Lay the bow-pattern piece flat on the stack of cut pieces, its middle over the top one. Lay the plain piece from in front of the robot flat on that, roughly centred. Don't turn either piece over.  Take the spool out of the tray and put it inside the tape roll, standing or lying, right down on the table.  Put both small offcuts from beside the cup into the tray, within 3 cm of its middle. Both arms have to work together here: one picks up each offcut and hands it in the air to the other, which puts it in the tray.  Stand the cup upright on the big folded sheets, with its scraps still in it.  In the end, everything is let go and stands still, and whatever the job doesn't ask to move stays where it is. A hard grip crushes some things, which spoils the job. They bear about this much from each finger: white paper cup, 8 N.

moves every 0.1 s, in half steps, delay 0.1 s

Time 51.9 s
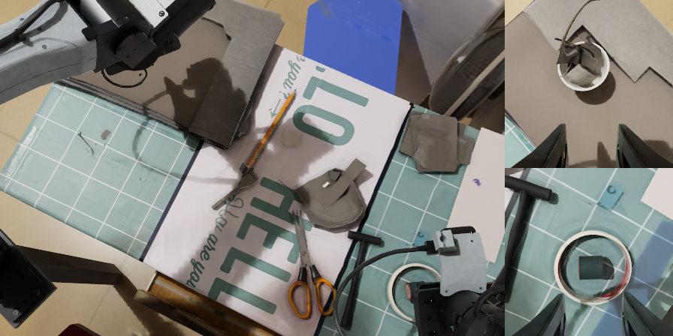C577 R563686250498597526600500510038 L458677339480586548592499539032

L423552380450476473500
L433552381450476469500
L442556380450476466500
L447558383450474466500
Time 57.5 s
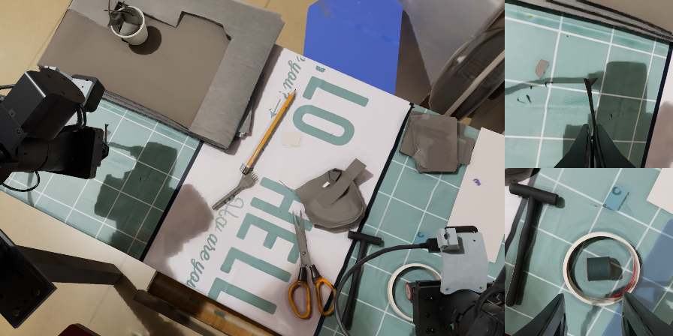C577 R561685252493596527600507502038 L449689301534591523592473471005

R424436545509560564500 L610442491562580470500
R417434545506562569500 L614436490568578468500
R418430546499560573500 L617430491571574466500
R418432546491560576500 L619426494575572464500
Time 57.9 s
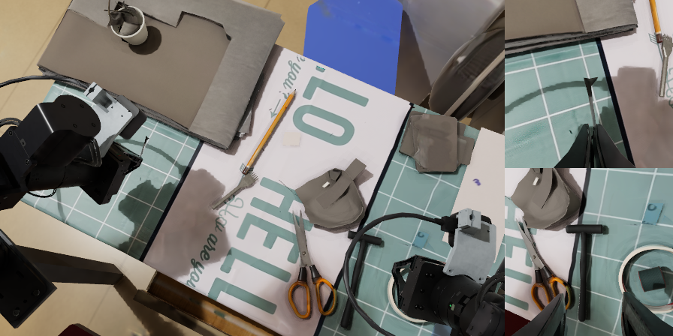C577 R552676258476590536591534477038 L462687297552582525569476432005

R418434543486558579500 L619422497576568463500
R416436540482556580500 L618422492579568463500
R417434537477552581500 L619418489581566462500
R419430541472548580500 L622412487583566458500
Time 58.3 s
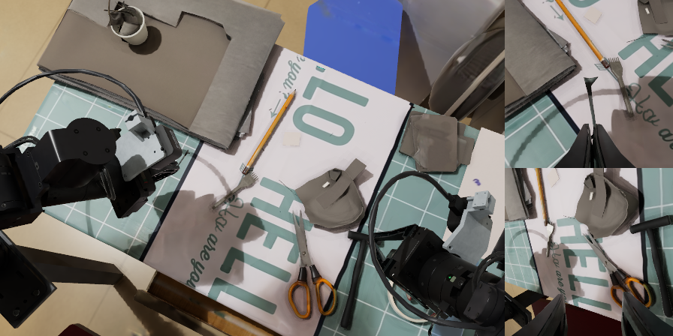C577 R541668266456580541564560452038 L476684294569568525539494408005

R419430541467544580500 L622408484585564454500
R419432538463542581500 L622404480586562451500
R419444533462538579500 L620398474586558449500
R420454535464536578500 L616392472588554445500
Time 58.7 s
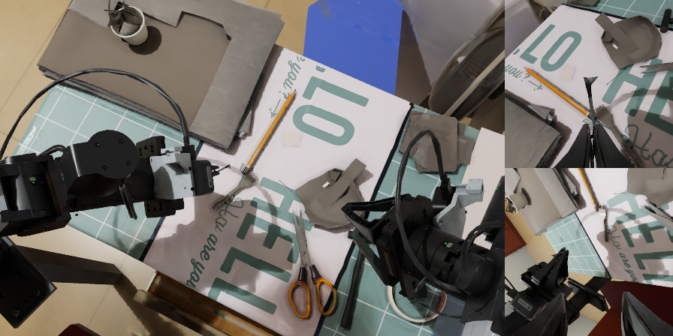C577 R530659273438566543527569433038 L491681292583552522511523403005

R422476538473526557500 L603392474581546448500
R424492545485516535500 L590390475572540449500
R436508541494508519500 L565392482552528455500
R450508537500506510500 L548396489536520461500
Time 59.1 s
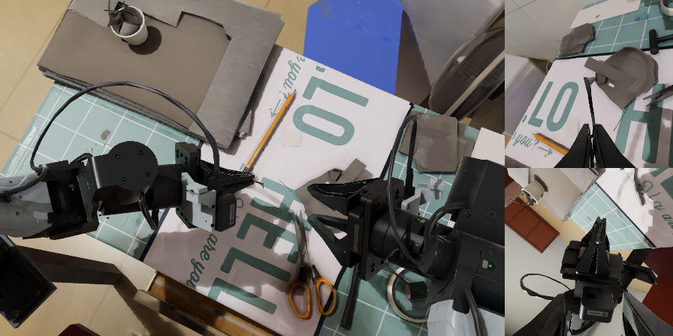C577 R518658278428555542502562421038 L502679289592536516495551414005

R476502526503504505500 L534410489522514468500
R492494517506504501500 L528424491516510474500
R501488512506502501500 L523434491511508478500
R500488507 L523436491510508479500
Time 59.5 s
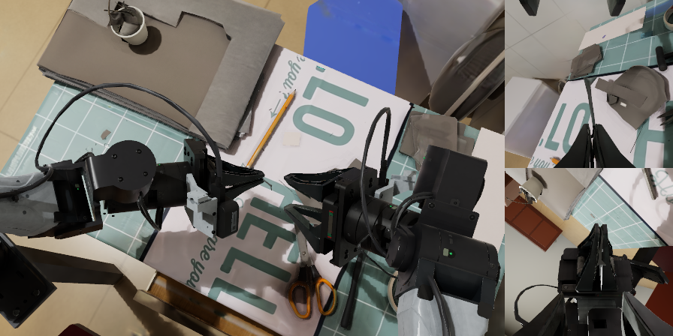C577 R513660281427554542499561421038 L505674288595528515495559419005

R501490504 L519444492509506482500
R501490504 L510462493505504487500
R501490504 L504480495503502493500
R499490503 L500490500
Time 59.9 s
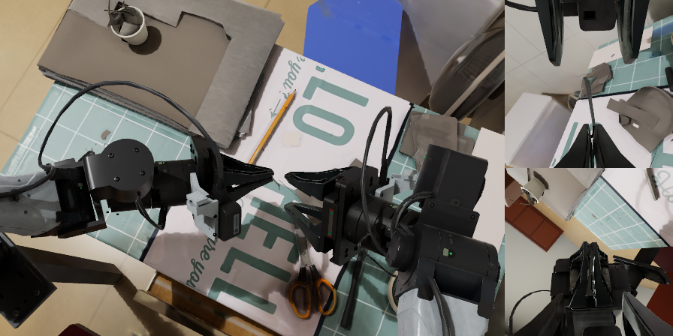C577 R514660281427554542499561421038 L508668288597520513497562422005

R499492503 L498494501
R499492503 L498496501
R500492500
R501494502
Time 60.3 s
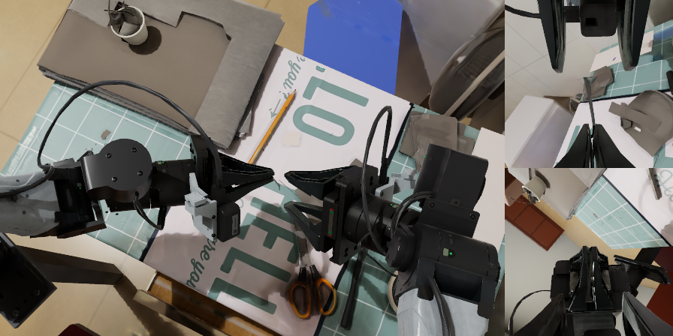C577 R513659282427553543498561421038 L508667287597519512498562422005

R500494500
R500494500
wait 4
R493508507
R486520515
R481524518
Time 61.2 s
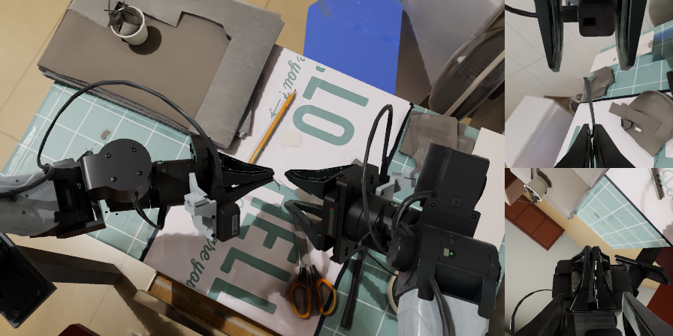C577 R514659282427553543498562422038 L508667287597519512498562422005

R475532520
R479536512
R489536505493502500500
R498536501493504500495
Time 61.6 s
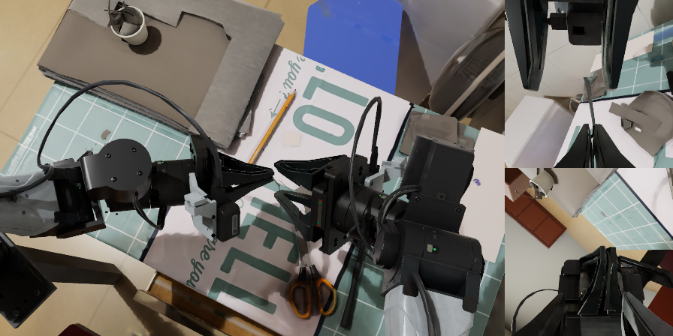C577 R510658285426551545499565424038 L508667287597519512498562422005

R502534499493504500495
R502532499493502500495
R502524499494502499495
R502520499494502499495
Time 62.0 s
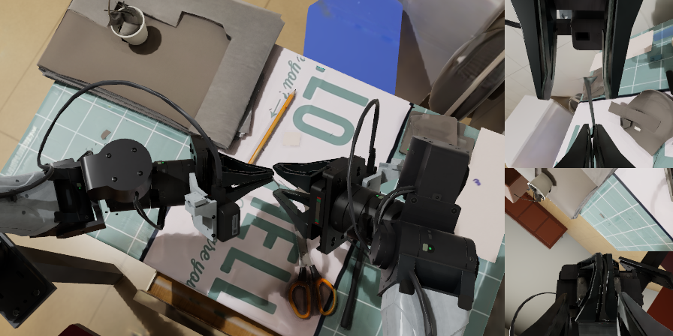C577 R510660285426551545498564423032 L508667287597520512497562422005

R502520499494502499495
R502516499496500498495
R500510500498500497495
R500508500499500498495
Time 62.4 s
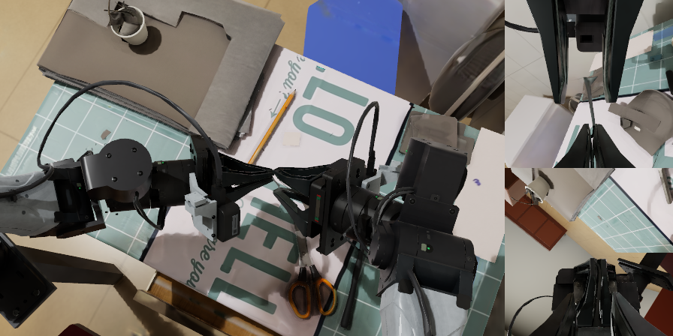C577 R510661285427552544498563422025 L508667287597520512497562422005

R500508500499500498495
R497506499498498501495
R497504499500498500495
R497502499500498500495
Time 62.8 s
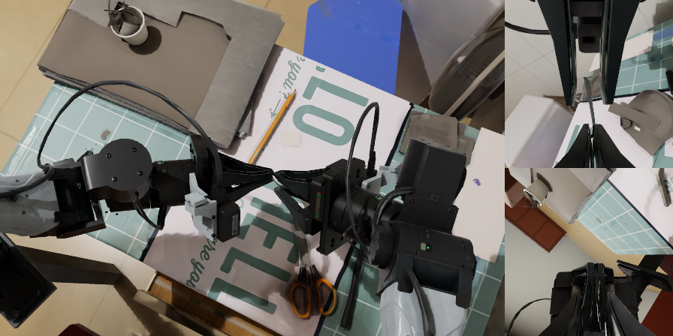C577 R511663285427553544498562422017 L508667287597520512497562422005

R499496498500498500495
R499494498502498499495
R500494500500500500495
R500494500503500501495
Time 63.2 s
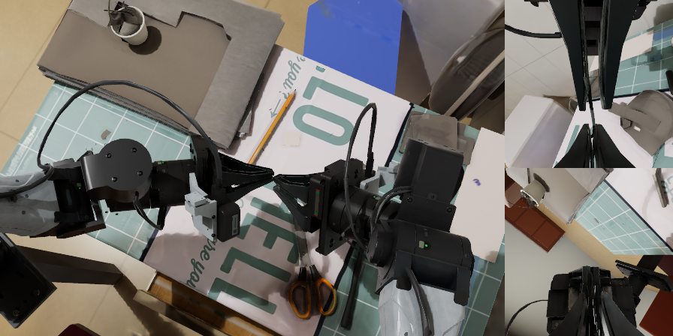C577 R510663285427553543498562421009 L508667287597520512497562422005

R500494500501500502495
R500494500501500502495
R500494500
R500494500
R500494500501500502509
R500494500
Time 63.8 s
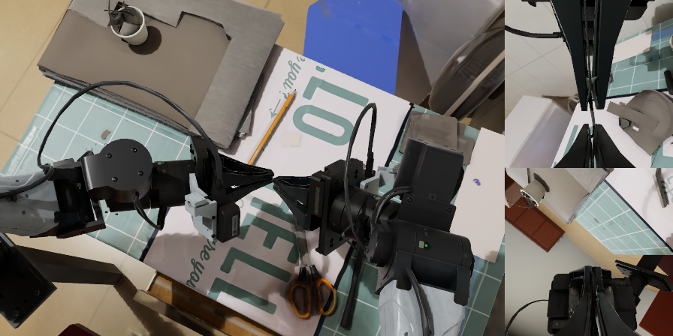C577 R510663285427553543498562422005 L508667287597520512497562422005

R500494500
R500494500
R500494500
R500494500
R500494500
R498494501
R498494501
R498494501
R500494500
R498496501
R498496501
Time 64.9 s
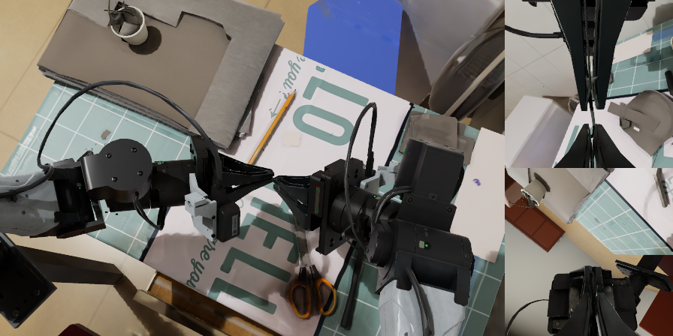C577 R510663285427553544498562422006 L508667287597519512497562422005

hold
hold
hold
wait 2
L500502500500500500522
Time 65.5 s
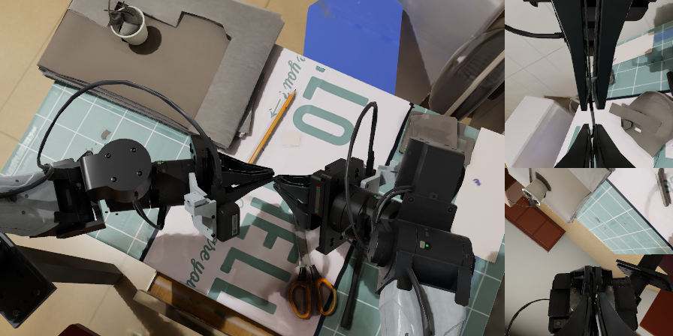C577 R510663285427553544498562422006 L508667287597519512498562422005

L500502500500500500522
R502504499 L500504500500500500513
R504510499
R504510499498502494500
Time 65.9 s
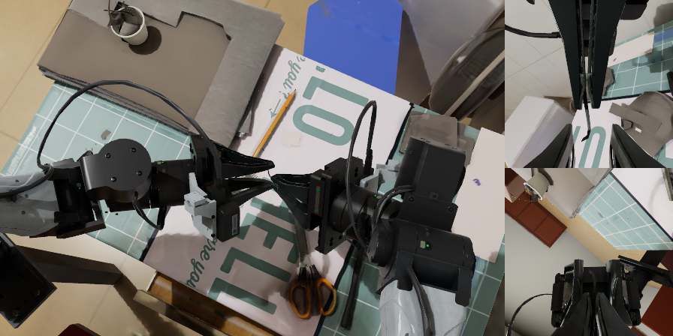C577 R510661285426551544497563422006 L508667287597519512498562422026

R504510499498502494500
R504510499498502494500 L463498496
R504510499 L426494495
R521498488 L401506504484486518500
R540488477 L400518520468472534500
R546496476500498476500 L403552532451462553500
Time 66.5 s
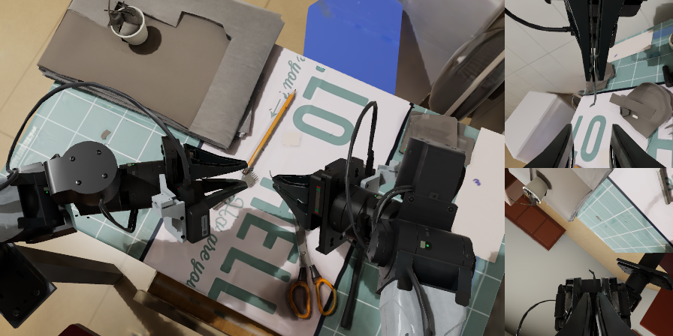C577 R510662284427552543498562422006 L498663287597519515501561421026

R553504481503494452500 L398594543441454569500
R547524490508490429500 L394610548435448575500
R543544492506488416500 L388608545434446577500
R542558494503488408500 L381602538434444574500
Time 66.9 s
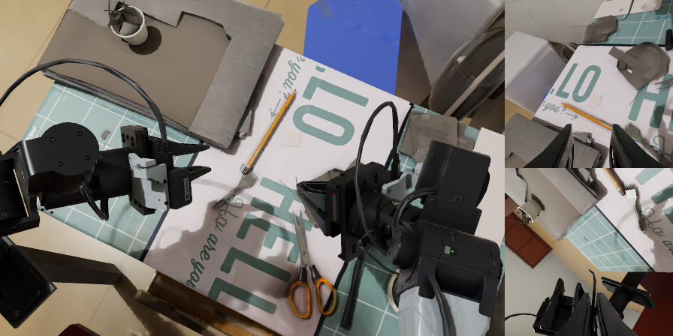C577 R518664283439566544512562422006 L485668294585545527508540409026

R543556495505488405500 L376594534434442569500
R551552497506488402500 L375590529434440567500
R562544502508488398500 L374588525434440567500
R567538510508488398500 L374582521436440566500
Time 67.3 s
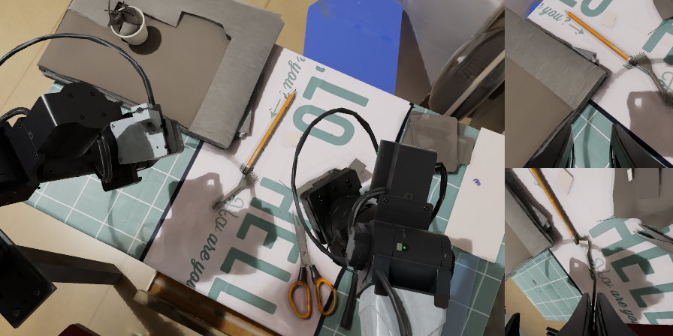C577 R521676281469587538543548424006 L470678303558576530528517405026

R570536510508490398500 L373574516438440562500
R569532513508490398500 L374568513440438560500
R567528513508490398500 L376564509440438560500
R560528517509492414500 L392568501447448553500
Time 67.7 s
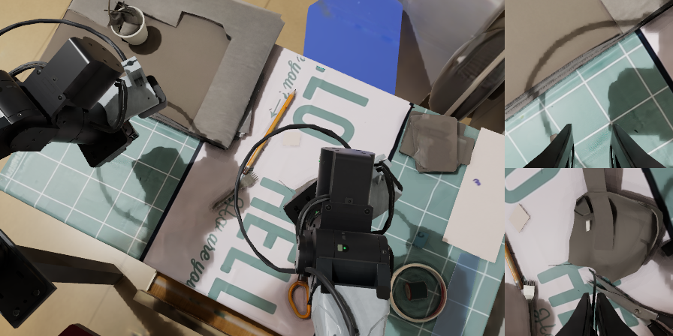C577 R527687280508593535566522428006 L455689310525595519555502417026

R555530521512496432500 L407574495454456546500
R546532522513500455500 L431574484468474531500
R535542520512502472500 L454568483479486519500
R526532516508502483500 L472542483488494511500
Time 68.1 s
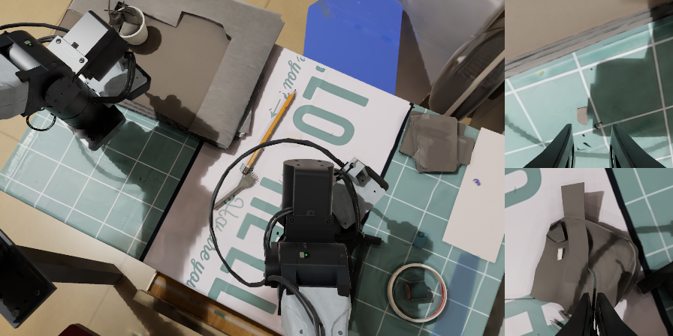C577 R532694281532586539573503432006 L444700313505600504572499430026

R518526512505502489500 L479526483491498508500
R514514510503502491500 L482514484493498507500
R512510504503502493500 L480510482491500508500
R510512500500502493500 L478512479490500510500
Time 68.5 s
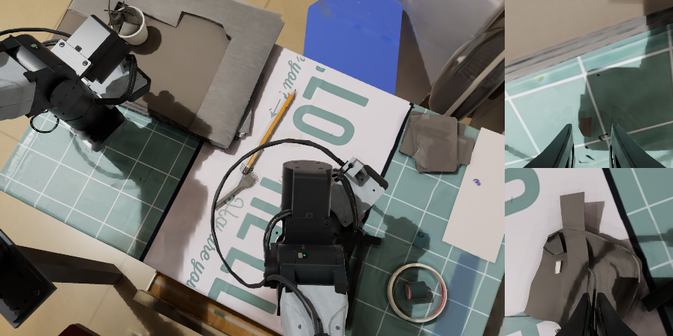C577 R533696283535584541573503432006 L444703314505600504573499431026

R511512498500502493500 L477510477490500510500
R509512499 L478510479490500510500
R506510498 L480508482491500508500
R503506501 L487504487493500504500
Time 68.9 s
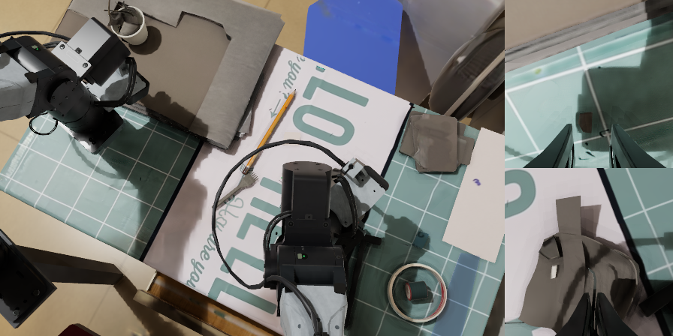C577 R534697283538583541573501431006 L442704312502600501573499432026

L493502493
L498500497
hold
hold
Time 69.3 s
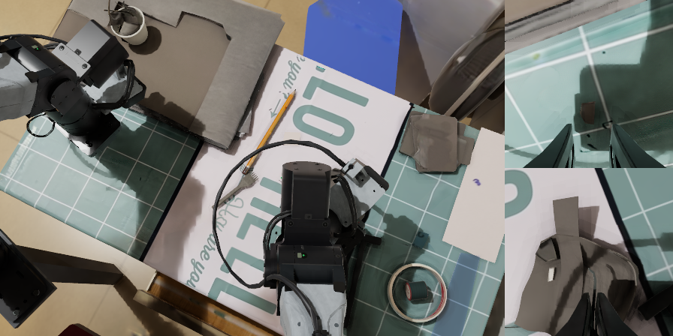C577 R535697283539583541572501431006 L441705311500600499573499432026

hold
R502510499
R503518498498498501500
R503528498 L499504506
R502534499498496501500 L496510508
R503522501 L496520508
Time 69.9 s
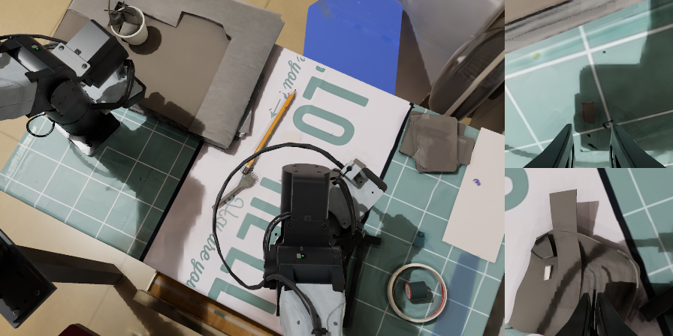C577 R535700282539583541573500432006 L440705311500600499573499432026

R502510503 L499526506
R502500506504498502514 L504520507502502499495
R502498506504498502512 L507510510503502498495
R502500503502500503506 L506508508503502498495
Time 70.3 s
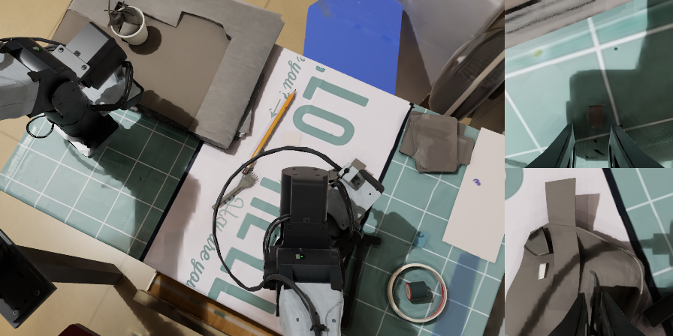C577 R535702282539583541574499433015 L439707311499600498573499432023

L507508507503502498495
L506508505503502498495
L506508505502502499495
R497498502 L505508504502500499495
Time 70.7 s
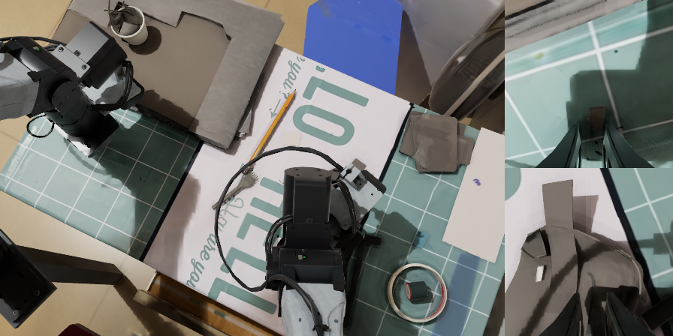C577 R535703282538583541574500432018 L439707311499600499573500432017

R497496502 L504508502502500499495
R499496503 L504508502502500499495
R499496503 L503508501500500500495
R501496502 L503508501500500500495
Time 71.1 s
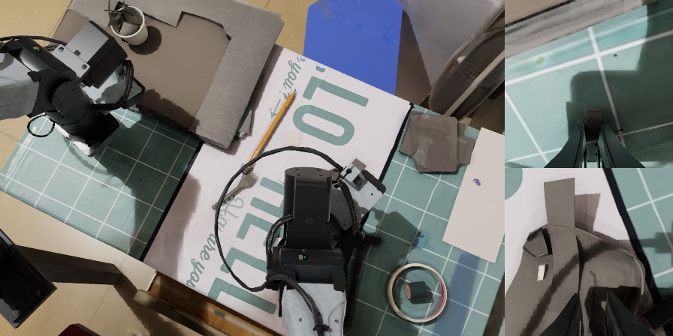C577 R535703282537583541574500433018 L440707312500600499573500432010

R501496502 L500508500500500500495
R501496502 L499508498500500500495
R501496502 L499508498500500500495
R501496502 L499508498500500500495
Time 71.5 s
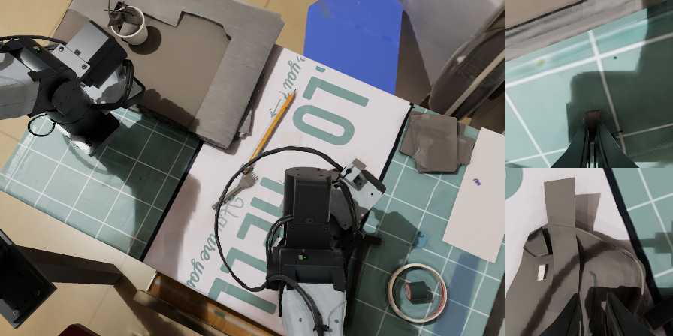C577 R535703282537583541574500433018 L440707312500600499573500432007

R500464500 L502486499507510493509
R500432500 L502462499514520485500
R500400500 L504436499523530477500
R500374500 L512412504529536471500
R492382496504502519519 L528408503532538466500
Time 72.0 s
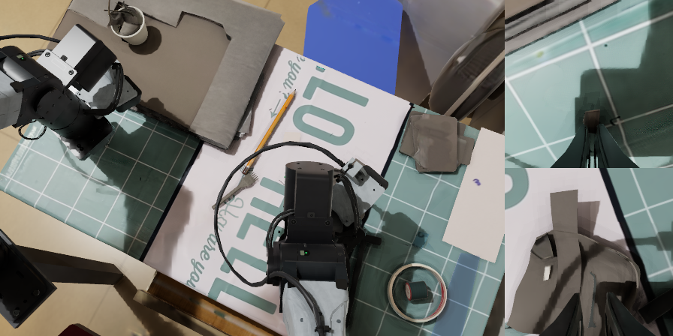C577 R535697283537584540574500433018 L440703312507600506567500425007

R487404487503504539519 L536418492531542467500
R477426477497506563510 L549436479529542471500
R467438469494506577500 L564442476530542470500
R454434471495506585500 L584446474532544466500
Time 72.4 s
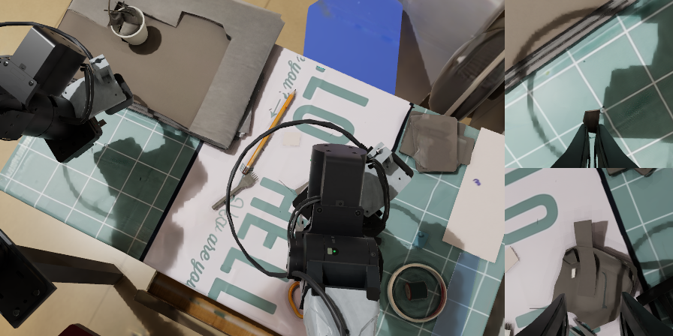C577 R535683284523588542571515431036 L443692311523596519552504415007

R442434472495504593500 L591448477533542463500
R436434471494504594500 L596448478533540460500
R435438472492506595500 L600446480535538459500
R435448472489506597500 L605440480538538457500
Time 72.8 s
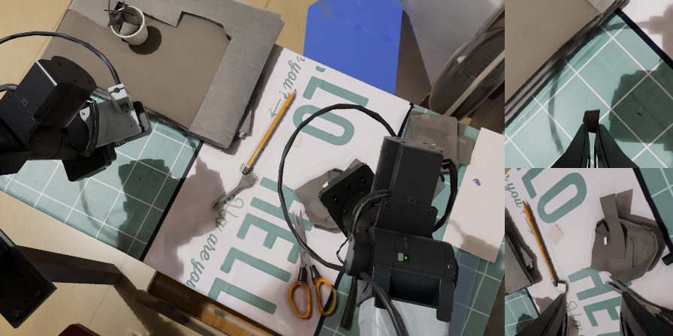C577 R532670283489589545555543429036 L455689305540589524533511406007

R434458470485506599500 L609434482539536454500
R435458472485506599500 L609430482539536451500
R437448475488506600500 L608426485541534450500
R435448486491504593500 L608422485541534450500
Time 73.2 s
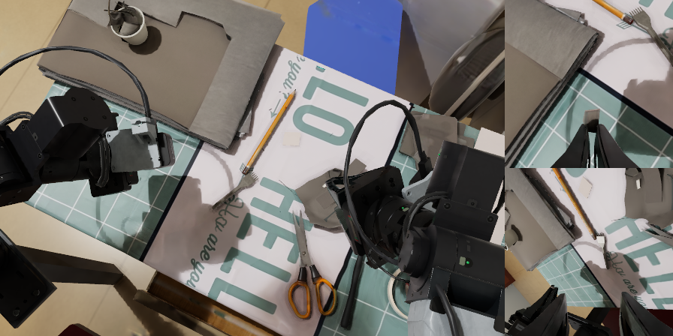C577 R527663280454577544528559425036 L468686299558577526516520403007

R435452493494504587500 L610418483543534449500
R426478509494502562500 L611418482542534447500
R421502520497500541500 L609420479542532447500
R431516523497498524500 L610414476542532445500
